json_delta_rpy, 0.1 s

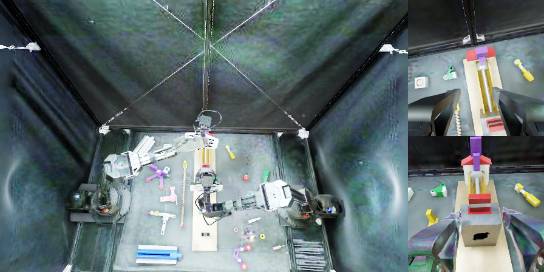R 139 -10 126, 95 2 -31, 2 -100 0, 50. L 265 17 211, 47 -4 -88, -17 -99 -4, 44. Camera -208 17 1216, 45 -1 -89, 2 -100 2

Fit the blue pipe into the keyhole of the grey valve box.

{"right": {"grip": 0.84}, "left": {"position": {"x": -12.4, "y": 5.1, "z": 6.0}, "rotation": {"roll": 0.6, "pitch": 0.7, "yaw": -1.9}, "grip": 0.74}}
